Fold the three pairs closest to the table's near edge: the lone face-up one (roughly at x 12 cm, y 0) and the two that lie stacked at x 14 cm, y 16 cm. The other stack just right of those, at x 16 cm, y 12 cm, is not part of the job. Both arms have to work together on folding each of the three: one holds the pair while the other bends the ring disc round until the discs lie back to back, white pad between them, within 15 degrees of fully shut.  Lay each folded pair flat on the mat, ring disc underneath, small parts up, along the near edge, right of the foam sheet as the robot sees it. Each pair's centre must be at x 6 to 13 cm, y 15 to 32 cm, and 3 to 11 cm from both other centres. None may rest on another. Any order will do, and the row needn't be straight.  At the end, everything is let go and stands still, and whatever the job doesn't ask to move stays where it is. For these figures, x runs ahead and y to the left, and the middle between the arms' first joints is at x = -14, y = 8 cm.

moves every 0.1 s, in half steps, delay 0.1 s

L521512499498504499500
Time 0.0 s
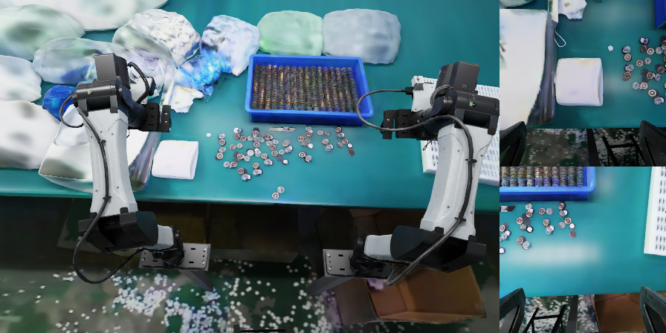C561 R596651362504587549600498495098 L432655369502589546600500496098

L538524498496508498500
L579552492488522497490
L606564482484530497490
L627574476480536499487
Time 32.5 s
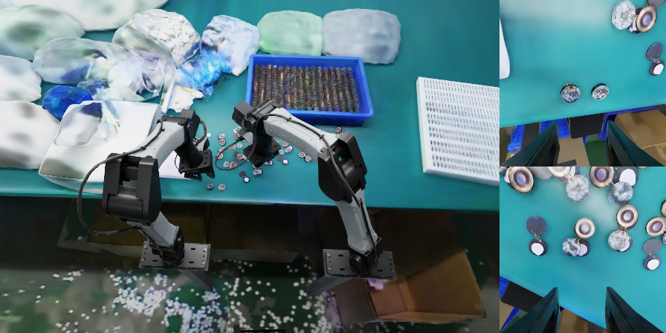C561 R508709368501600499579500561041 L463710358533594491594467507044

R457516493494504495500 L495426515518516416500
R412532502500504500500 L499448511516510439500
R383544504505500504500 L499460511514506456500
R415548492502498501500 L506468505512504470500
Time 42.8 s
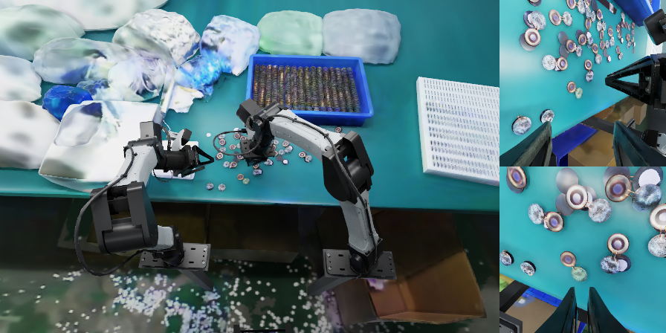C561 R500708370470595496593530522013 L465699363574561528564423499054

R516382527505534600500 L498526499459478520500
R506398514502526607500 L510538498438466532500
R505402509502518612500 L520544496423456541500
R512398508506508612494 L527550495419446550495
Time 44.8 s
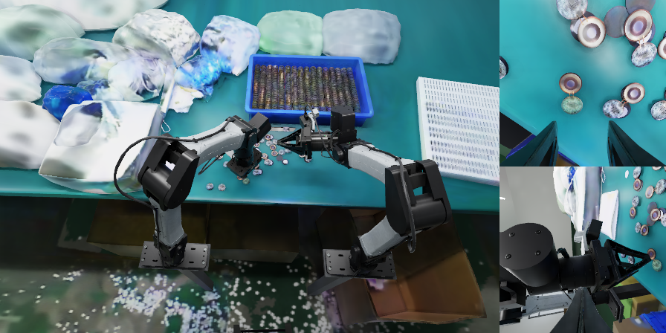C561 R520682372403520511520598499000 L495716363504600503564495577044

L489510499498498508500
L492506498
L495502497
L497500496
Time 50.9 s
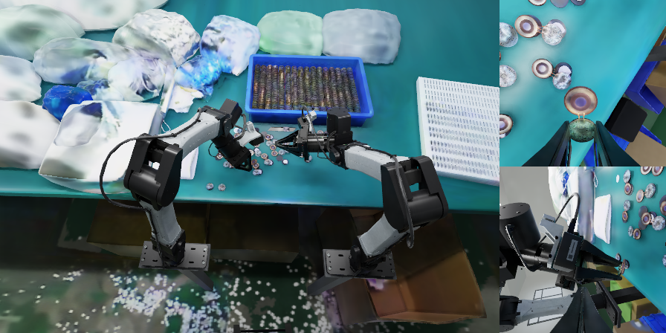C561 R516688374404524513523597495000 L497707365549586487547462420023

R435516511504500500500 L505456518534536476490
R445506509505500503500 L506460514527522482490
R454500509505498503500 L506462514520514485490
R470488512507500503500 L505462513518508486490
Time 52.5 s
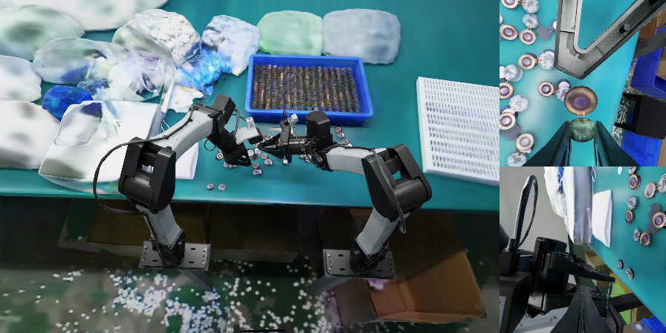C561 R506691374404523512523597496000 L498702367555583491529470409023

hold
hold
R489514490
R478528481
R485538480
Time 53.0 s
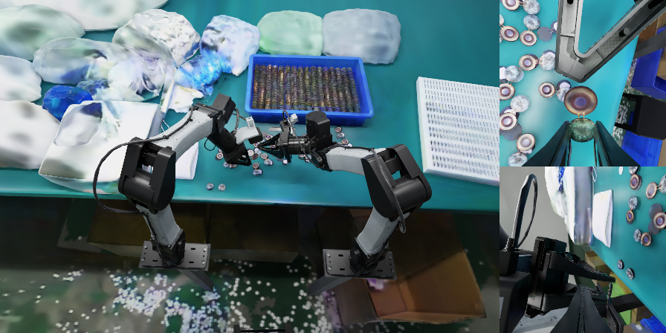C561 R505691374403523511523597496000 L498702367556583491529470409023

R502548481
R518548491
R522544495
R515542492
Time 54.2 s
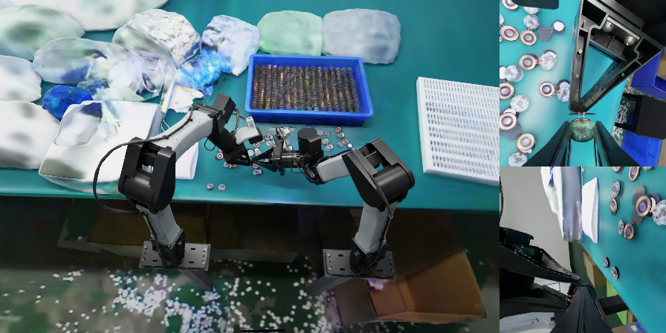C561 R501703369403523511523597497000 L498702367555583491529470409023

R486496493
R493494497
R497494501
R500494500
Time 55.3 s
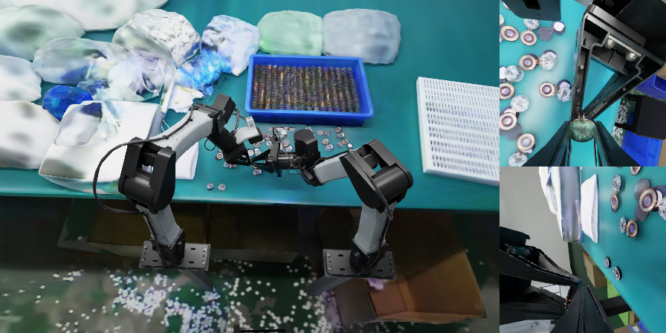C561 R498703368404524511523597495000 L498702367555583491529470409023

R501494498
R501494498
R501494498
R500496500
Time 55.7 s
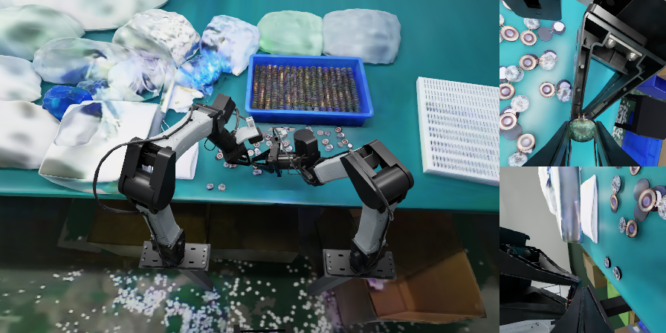C561 R498703368404524512524597495000 L498702367555583491529470409023

R500496500
R500496500
R519506489500494500500
R537514478497486501500
R580510472494486499514 L486512502497480512490
R617508469490490497510 L474524503493460523490
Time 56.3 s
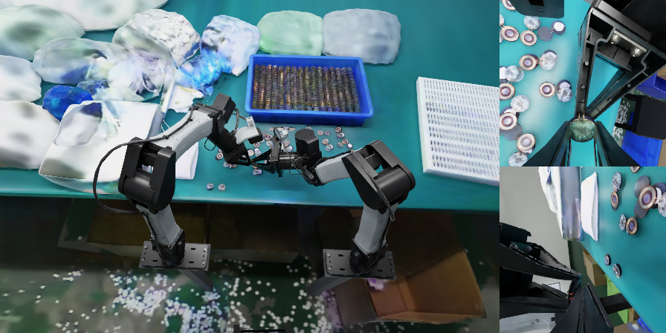C561 R501702367403524510523597496001 L497702367555583491530470409023

R622496477493496497529 L458538482485440535490
R608484479496498498520 L449544458480426541490
R574490480496498498520 L452542452476418546490
R552500480494498499509 L457542464475412548490
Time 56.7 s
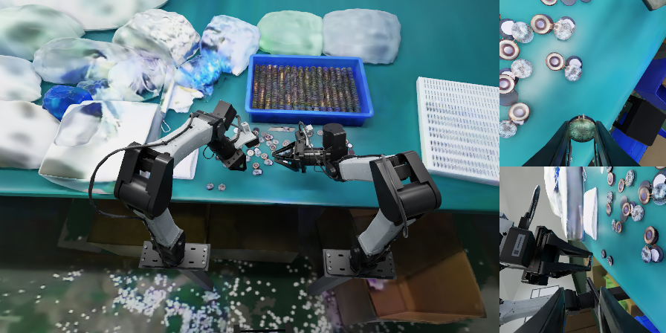C561 R521695369404522515523597499035 L491708362540592497561471426023

R530518479489496499505 L460544476478408550490
R517526479487496498500 L458550473479406552490
R510526480489496499500 L459554469482412551490
R508524484489496499500 L461558466485420550490
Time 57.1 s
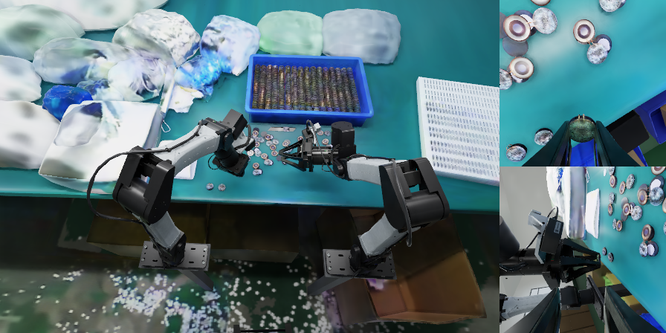C561 R523694368404522514523597500039 L490712360523597502587481455023

R508522484489496499500 L472560471487438540490
R507522486491498500500 L481556480494454531490
R506520487492498498500 L480554482494472522490
R503516493494498499500 L477554482494484517490
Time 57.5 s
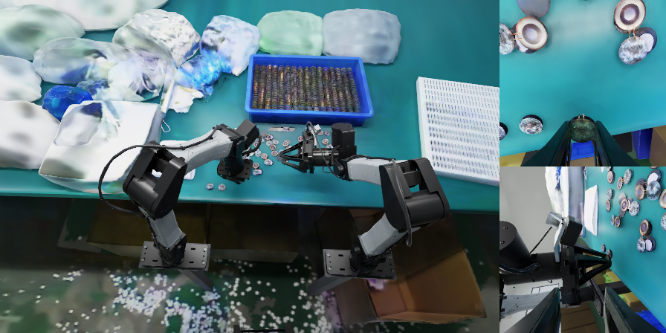C561 R524696366403523512523597497039 L489719357506600501598494483023

R501508498 L476548484496490513490
R501506503 L478542485497496512490
R499506502 L482530487497498510490
R501506503 L485522490497498510490
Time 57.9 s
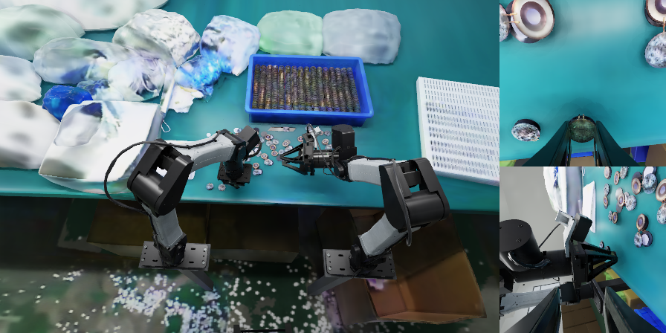C561 R524697366403523511523597496039 L487724356504600499599496487023

R499502502 L485518490497500510490
L486516489496500509490
L486516489496500509490
L486514489497500507490
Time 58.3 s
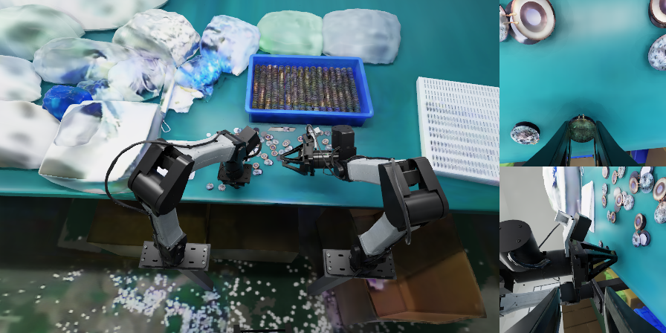C561 R524697366403523511523597496039 L487724356503600499599497487023

L487512489497500507490
L489508490
L495504496
L495502496
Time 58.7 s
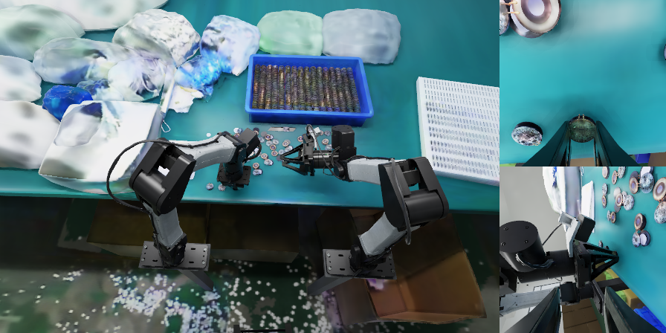C561 R524697366403523511523597496039 L486726355500600498599499487023

L497502496
hold
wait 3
L498500499500500500514
L498500499500500500514
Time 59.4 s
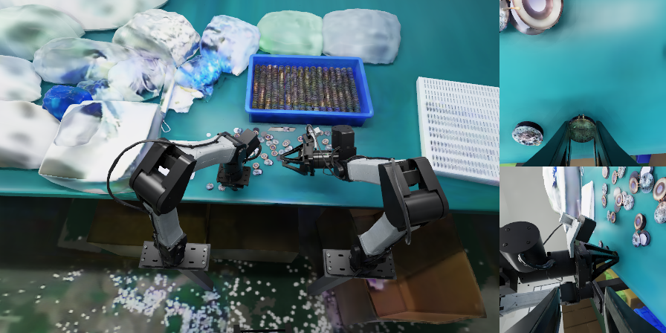C561 R524697366403523511523597496039 L486726355500600498599500487025

L500500500500500500510
hold
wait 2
L492478489496500505500
L483458476489500508500
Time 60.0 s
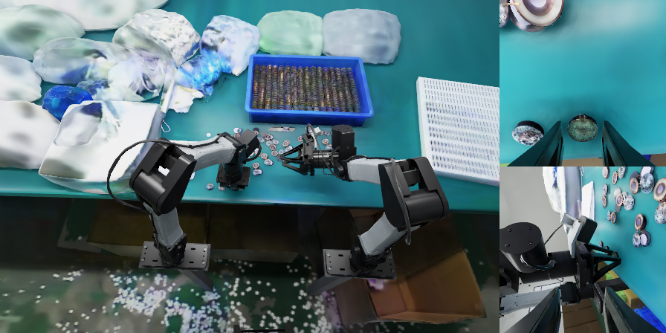C561 R524697366403523511523597496039 L485726354499600497599500487035

L477420482493504505507
L479388499500506500507
L468382507507504495517
L453394506507502495513
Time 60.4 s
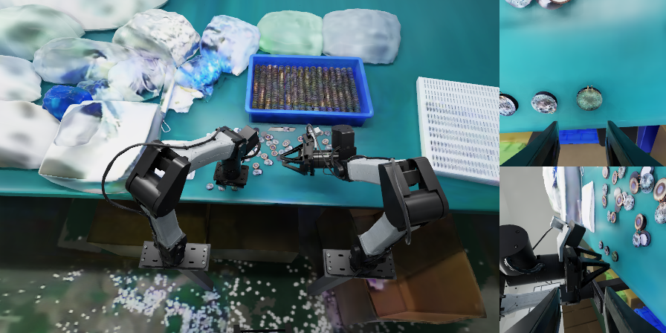C561 R524697366403523511523597496039 L483717352497600494599502486045

L448428502504500497512
L460448501504500497506
L480466504504504497500
L493472505506504496500
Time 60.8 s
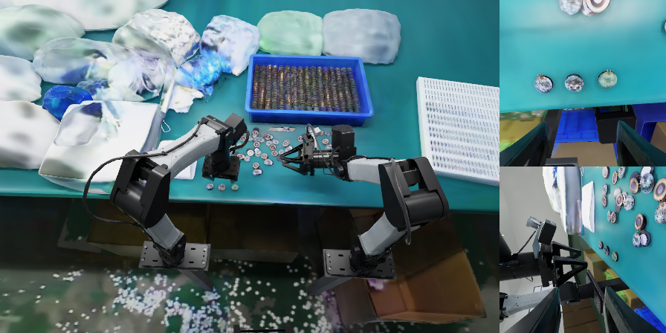C561 R524697366403523511523597496039 L476708353498600495599501489060

L498476508506504496500
L500476509507502495500
L502476510509502495500
L502476510509502495500
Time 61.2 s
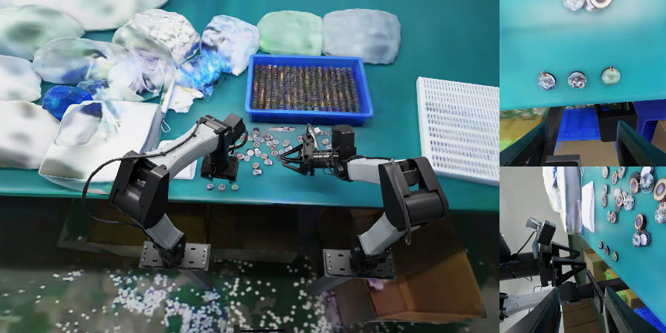C561 R524697366403523511523597496039 L476708352498600495599502488060

L502480510506502496500
L501488507
L498496504
hold
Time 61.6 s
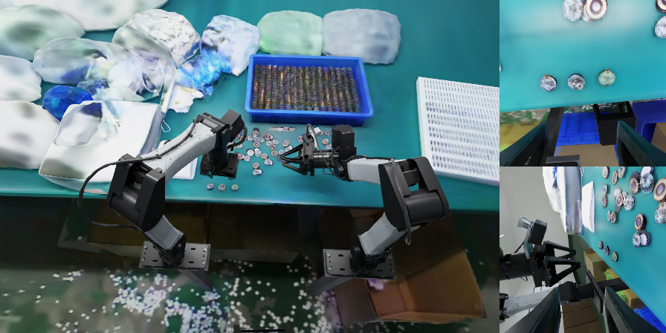C561 R524697366403523511523597496039 L476705354500600498599500487060

hold
hold
hold
hold
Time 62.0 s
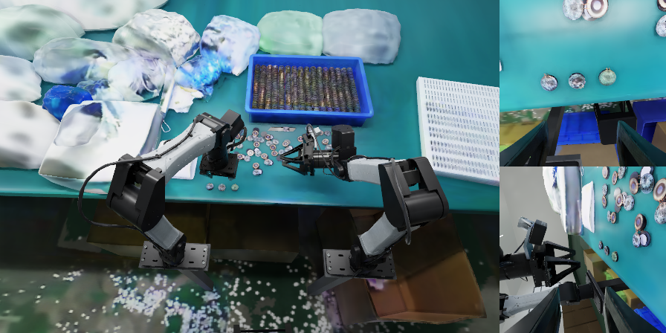C561 R524697366403523511523597496039 L476705354500600498599500487060

hold
hold
hold
hold
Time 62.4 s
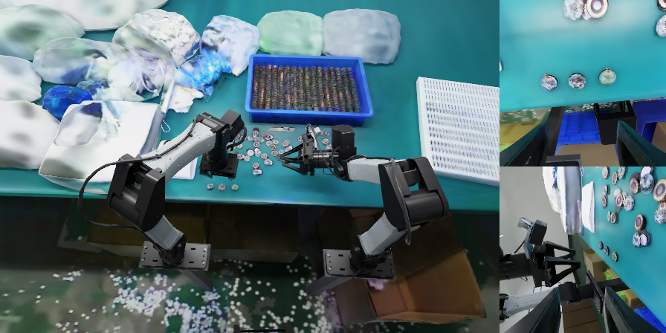C561 R524697366403523511523597496039 L476705354500600498599500487060

hold
hold
hold
hold
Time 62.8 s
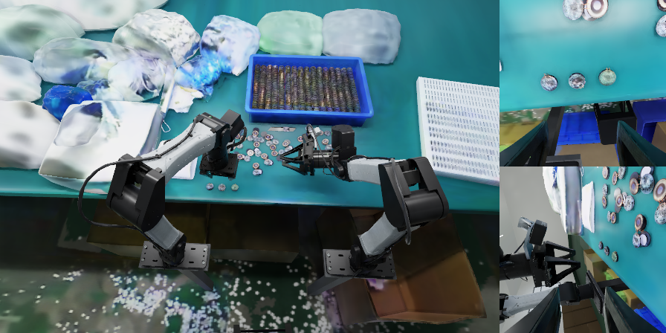C561 R524697366403523511523597496039 L476704354500600498599500487060

hold
hold
hold
hold
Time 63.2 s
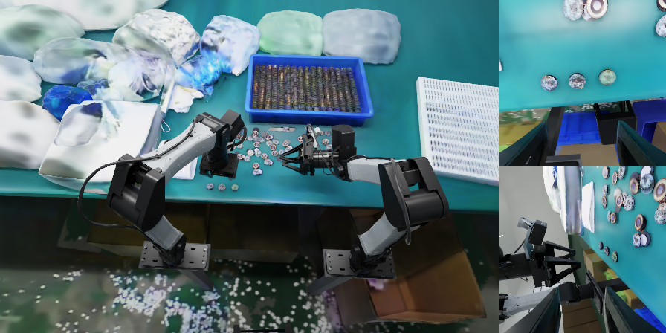C561 R524697366403523511523597496039 L476704354500600498599500487060

done
